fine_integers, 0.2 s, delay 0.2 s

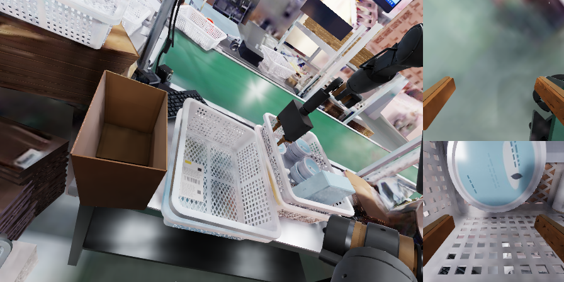R 463 -809 149, 4 -6 -100, -78 63 -7, 72. L 270 410 -401, 21 -1 -98, 0 -100 1, 72. Base. Head -49 54. Camera 330 -29 509, 33 -73 -60, -58 -66 48
46271,-80886,14904,-13499,28195,-1104,7184,26998,41037,-40077,31167,5,3346,7200,0,0,0,-8500,9496

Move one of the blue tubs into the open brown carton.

46076,-81157,10278,-13434,28241,-1037,7178,26987,41039,-40079,31168,4,3343,7200,0,0,3,-8478,9491
